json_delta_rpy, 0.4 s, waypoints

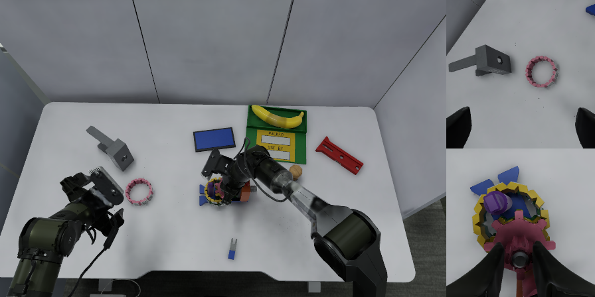R 346 8 90, 9 24 -97, 94 -33 0, 23. L 243 285 264, 58 -2 -81, -62 -66 -42, 89. Camera 17 27 952, 46 0 -89, 3 -100 2

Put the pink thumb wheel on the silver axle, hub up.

{"right": {"position": {"x": -0.3, "y": -0.2, "z": -2.6}, "rotation": {"roll": -0.2, "pitch": 0.2, "yaw": 0.0}, "grip": 0.35}, "left": {"position": {"x": 4.8, "y": -1.3, "z": -4.7}, "rotation": {"roll": -0.5, "pitch": 0.9, "yaw": -0.1}, "grip": 0.90}}
